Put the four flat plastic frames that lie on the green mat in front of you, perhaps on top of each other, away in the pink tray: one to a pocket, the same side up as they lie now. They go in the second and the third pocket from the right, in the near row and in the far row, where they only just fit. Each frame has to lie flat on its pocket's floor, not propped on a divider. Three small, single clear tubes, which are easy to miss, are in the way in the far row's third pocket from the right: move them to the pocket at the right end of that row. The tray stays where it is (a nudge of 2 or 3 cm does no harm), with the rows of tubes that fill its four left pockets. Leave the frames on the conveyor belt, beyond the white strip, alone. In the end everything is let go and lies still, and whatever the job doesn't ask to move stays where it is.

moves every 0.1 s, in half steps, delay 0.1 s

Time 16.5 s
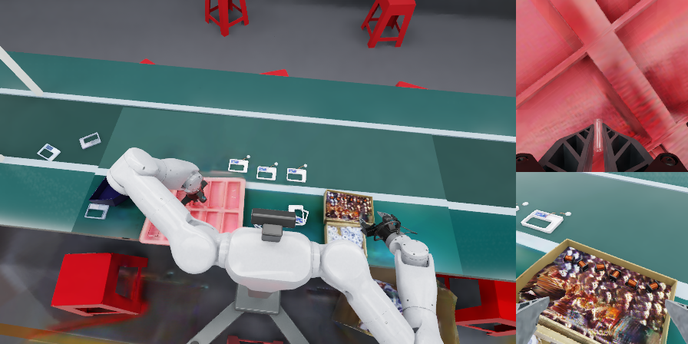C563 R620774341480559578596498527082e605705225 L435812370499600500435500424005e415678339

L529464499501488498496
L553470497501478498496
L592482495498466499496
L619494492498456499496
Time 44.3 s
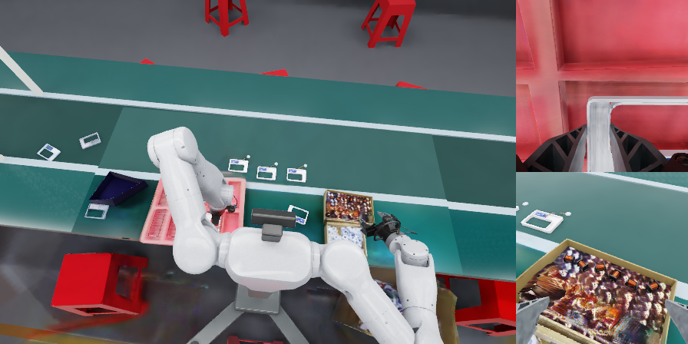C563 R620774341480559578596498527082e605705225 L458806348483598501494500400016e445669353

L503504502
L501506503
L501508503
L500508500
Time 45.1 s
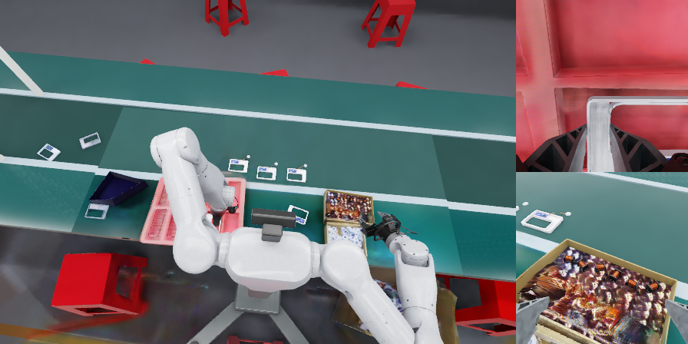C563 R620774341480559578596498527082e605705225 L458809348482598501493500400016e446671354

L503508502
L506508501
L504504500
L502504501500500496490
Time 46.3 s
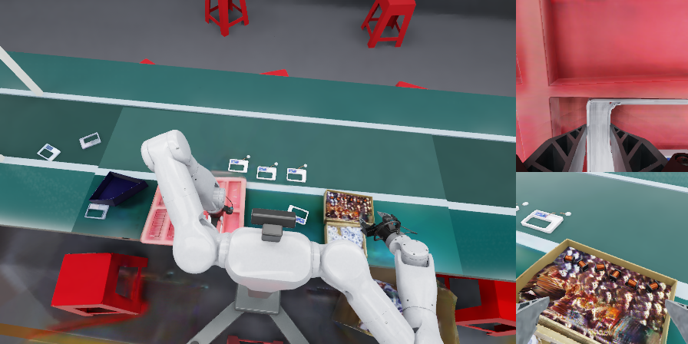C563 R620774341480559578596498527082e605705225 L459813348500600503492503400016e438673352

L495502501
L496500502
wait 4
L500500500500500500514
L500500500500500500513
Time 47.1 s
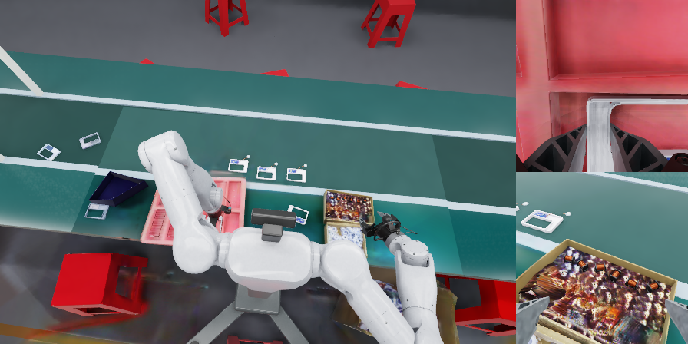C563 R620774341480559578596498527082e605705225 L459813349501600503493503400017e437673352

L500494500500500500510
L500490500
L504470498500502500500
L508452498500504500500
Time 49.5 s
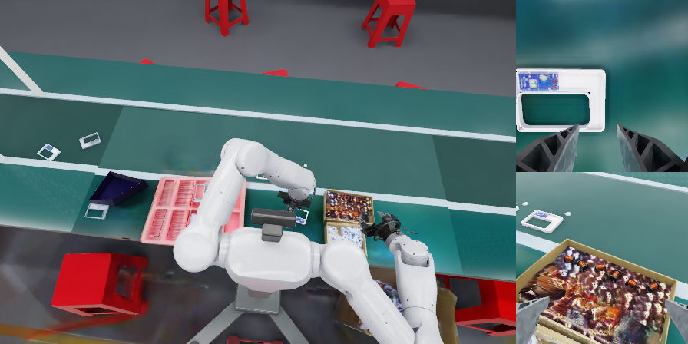C563 R620774341480559578596498527082e605705225 L545801359500600500406499535027e494678352

L503500495
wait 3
L501504503
L501508505
L500524507e486534515
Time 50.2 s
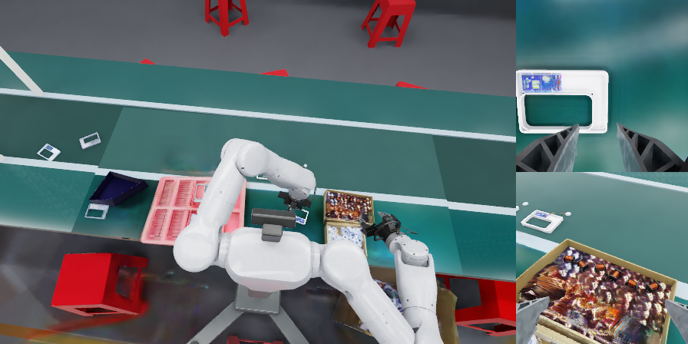C563 R620774341480559578596498527082e605705225 L546801359500600500406500535027e493681353

L499538509e486552520
L503552502
L503556499
L499550497
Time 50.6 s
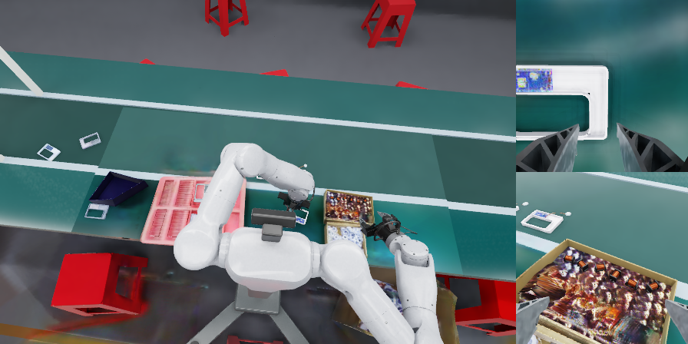C563 R620774341480559578596498527082e605705225 L546811360500600500406500535027e492689355

L498540499e487550511
L500524500e478542513
L502510497
L503502499501500498473
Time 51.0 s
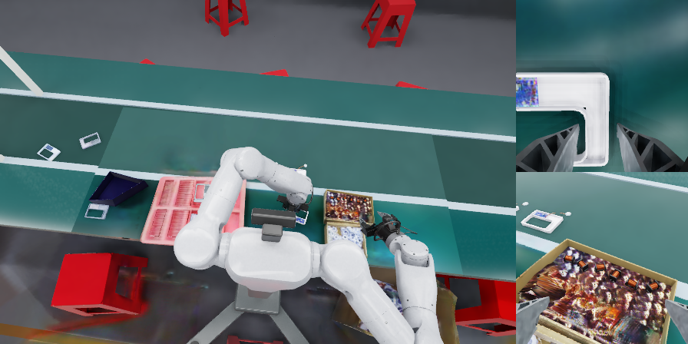C563 R620774341480559578596498527082e605705225 L546816360499600500407500536027e491696356

L501500503501500498473
L500500500500500500486e487510506
L500500500500500500486e488510504
L502500497498498499486
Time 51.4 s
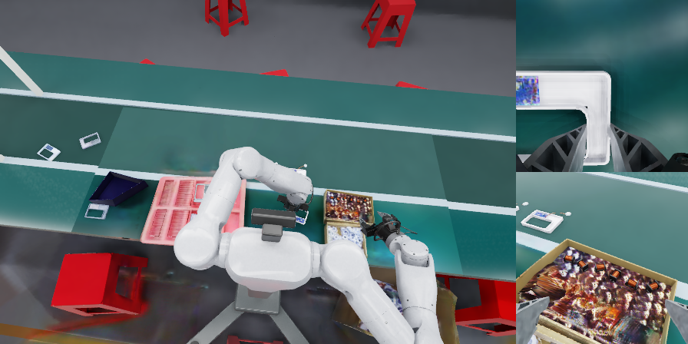C563 R620774341480559578596498527082e605705225 L546816360499600500407499536016e490697356

hold
hold
hold
L499494502
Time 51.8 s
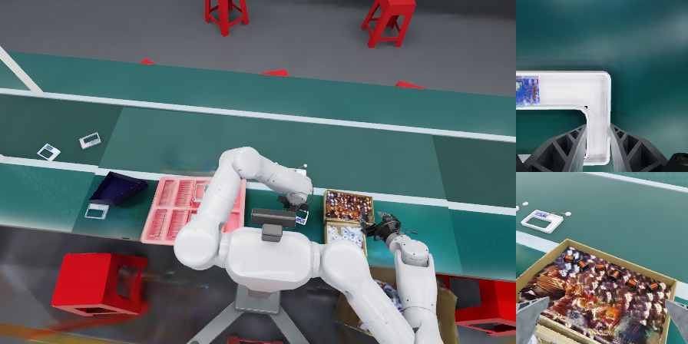C563 R620774341480559578596498527082e605705225 L546816360500600500407500536016e490697357

L500490500
L493466500500496500490
L485446502500492500490e465470512
L452438511502472501490e439462517
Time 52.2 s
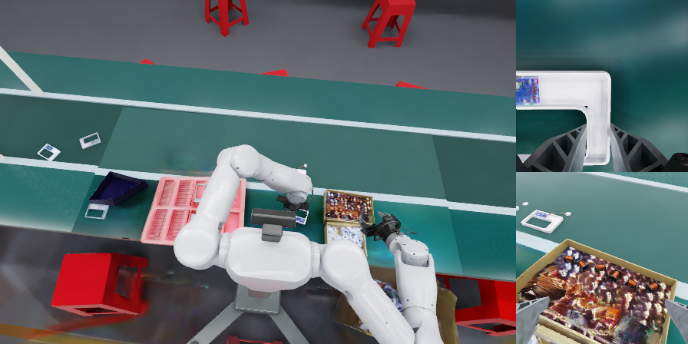C563 R620774341480559578596498527082e605705225 L544810360499600500406499533016e485693358

L422442509501452503490
L390460513501436505490
L374478515503426507490
L363494513504424509490
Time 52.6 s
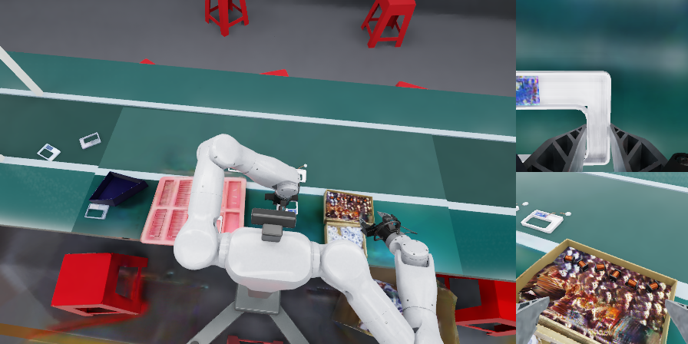C563 R620774341480559578596498527082e605705225 L524802362496600501401496487016e468687360

L362500512505424508490
L363506511504424505490
L362508512506424506490
L364508512506422506490
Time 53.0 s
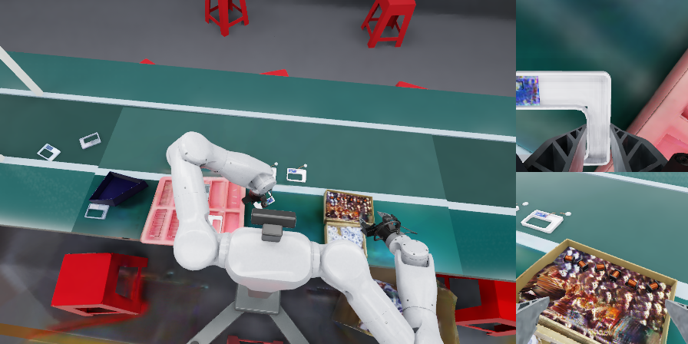C563 R620774341480559578596498527082e605705225 L495803366490600502424494436015e445686358

L366510510506422506490
L364510512508422507490
L365512507510424506490
L386510506509436505490
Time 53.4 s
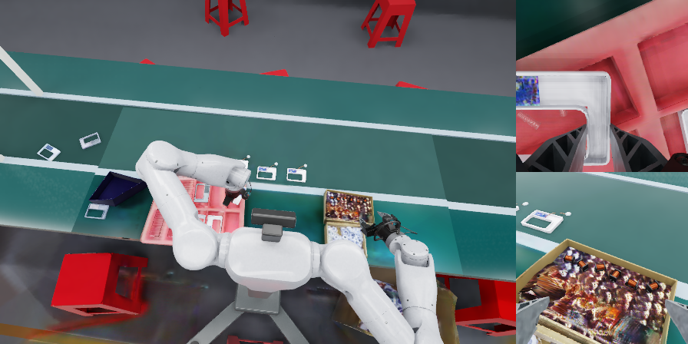C563 R620774341480559578596498527082e605705225 L468804369485599502471498404015e425689349

L408508501505448503490
L448504506506470501490
L477502503502486501490
L496500500
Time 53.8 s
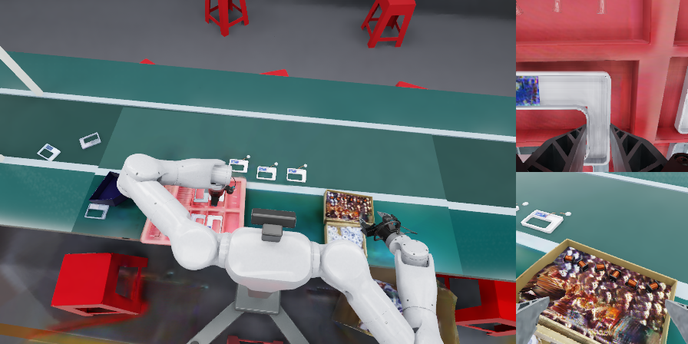C563 R620774341480559578596498527082e605705225 L455805369483599501495500400015e414692342

hold
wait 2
L500504500
L501506498499500502490
L503504499
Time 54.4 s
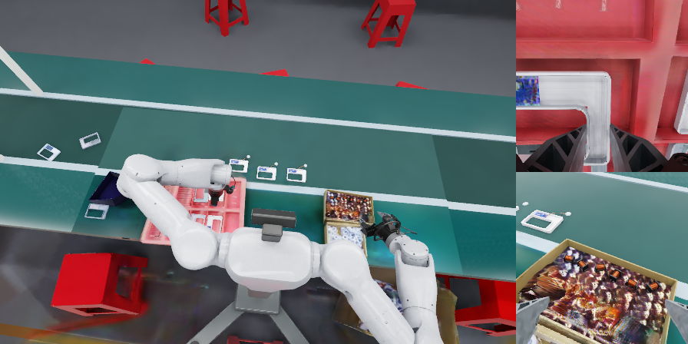C563 R620774341480559578596498527082e605705225 L455806369482598500496499400015e414692342

L503506502
L501508503e516488512
L502508501e518486513
L498504503
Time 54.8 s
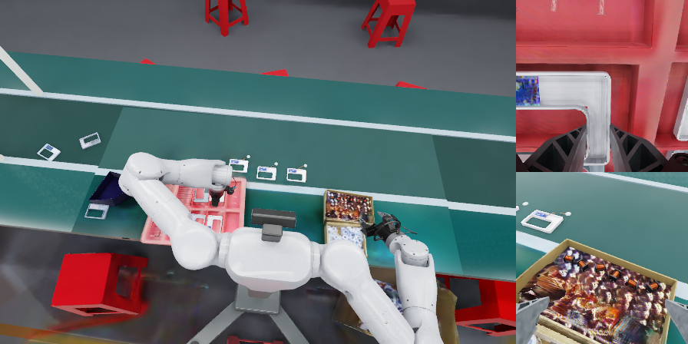C563 R620774341480559578596498527082e605705225 L455807369482598500496499400015e416692343

L499506502
L502508501
L503510499
L504508500e518490513
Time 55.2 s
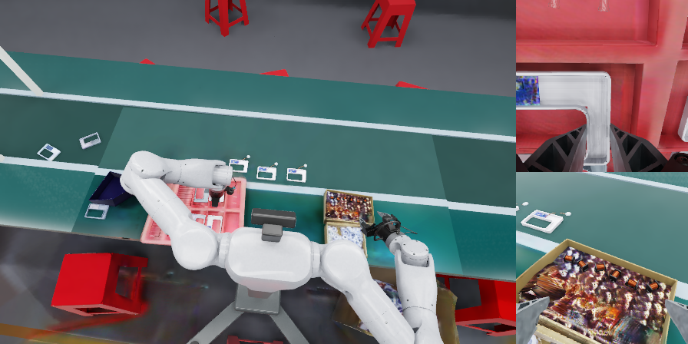C563 R620774341480559578596498527082e605705225 L455809369482598500496499400015e417691345

L506506501e521486515
L502502504
L502506501499502497490
L502508501500502493490
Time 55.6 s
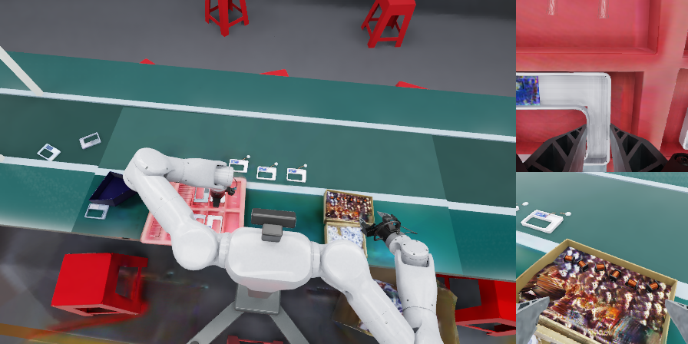C563 R620774341480559578596498527082e605705225 L456810369483599500496499400015e419690346

L500508500499500490490
L498508499499500490490
L496508500499500490490e498490496
L496508500498500492490e499488497
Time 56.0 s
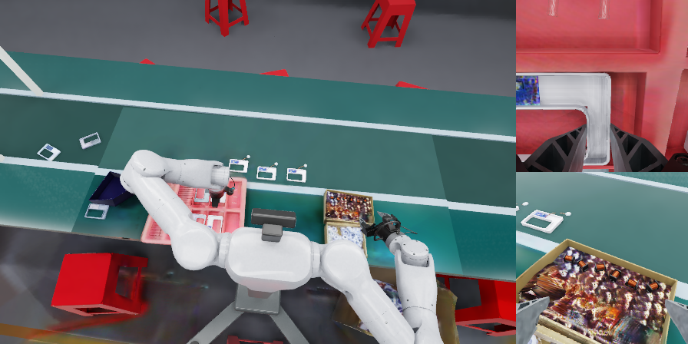C563 R620774341480559578596498527082e605705225 L457811369491600499496499400016e417690344

L493506503499500495490
L497506501500500493490
L496508500499500490490
L496508500499500490490
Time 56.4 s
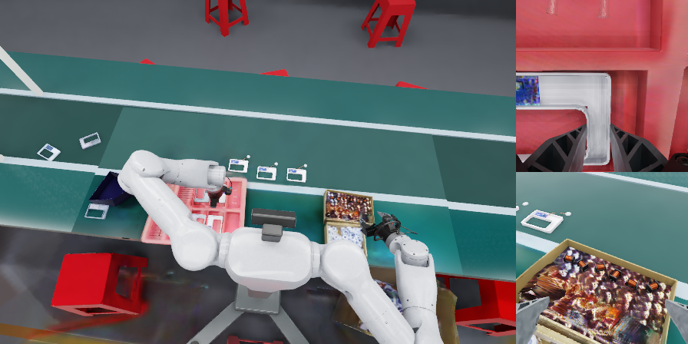C563 R620774341480559578596498527082e605705225 L457813369497600499495498400016e416689343

L493504500
hold
hold
hold
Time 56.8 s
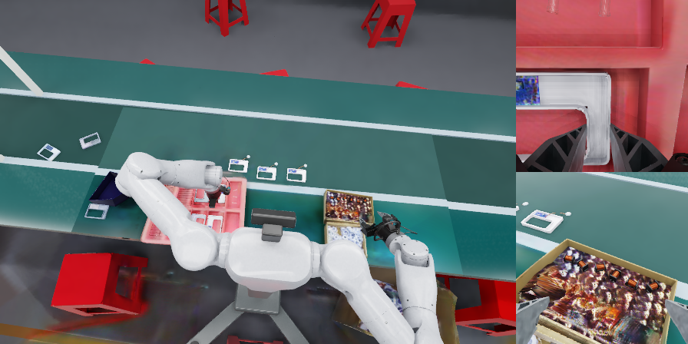C563 R620774341480559578596498527082e605705225 L456813369499600498495498400016e415690342

hold
L498500499500500500514
L500498500500500500513
L500494500500500500510
L502488501
L501464498
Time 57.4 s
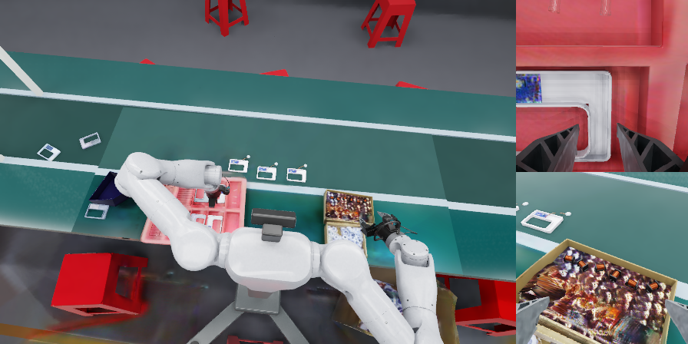C563 R620774341480559578596498527082e605705225 L456812369499600498495498400027e414688341

L501442498
L495422497503500499533
L486412492503500499533
L473408483501498498520
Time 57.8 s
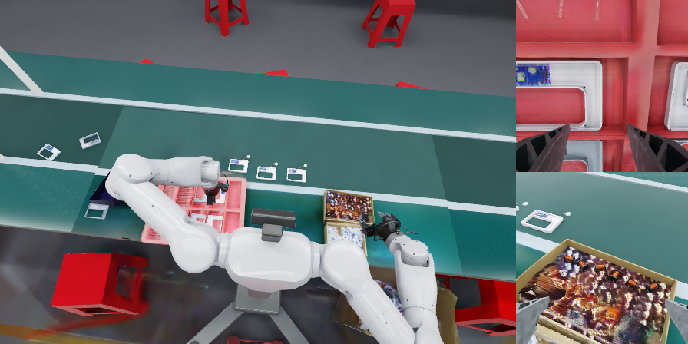C563 R620774341480559578596498527082e605705225 L454798367499600498495498400056e409682333

L462406477
L464416478
L471426482
L483454490
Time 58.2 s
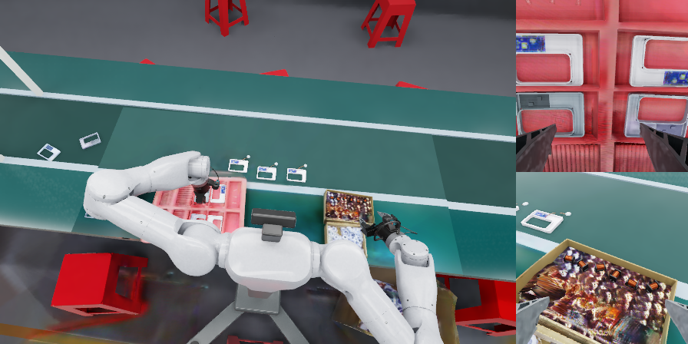C563 R620774341480559578596498527082e605705225 L445781362498600497496497400060e402676319

L494476499
L498490499
L502496501
hold
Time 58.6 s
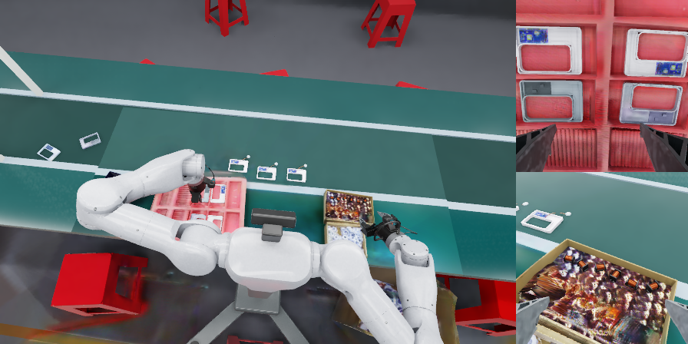C563 R620774341480559578596498527082e605705225 L444778362499600499496499400060e399676313

hold
hold
hold
hold
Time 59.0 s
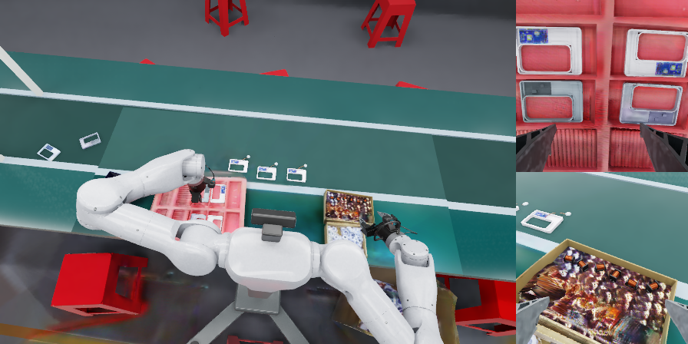C563 R620774341480559578596498527082e605705225 L444778362499600499496499400060e399676313

hold
hold
hold
hold
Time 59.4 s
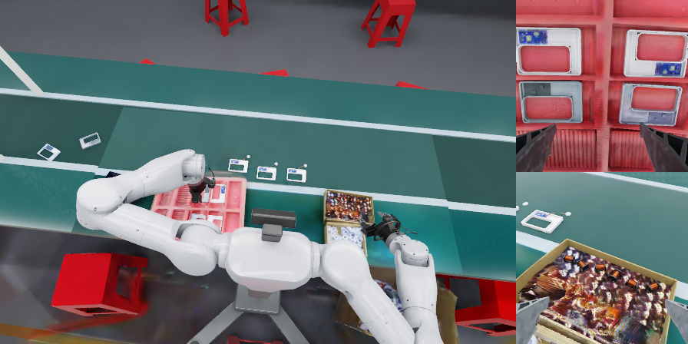C563 R620774341480559578596498527082e605705225 L445778362499600498496498400060e399676313

hold
hold
hold
hold
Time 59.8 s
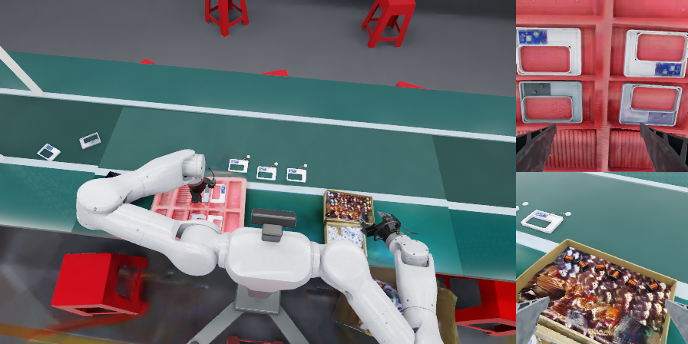C563 R620774341480559578596498527082e605705225 L445778362499600498496498400060e399676313

done
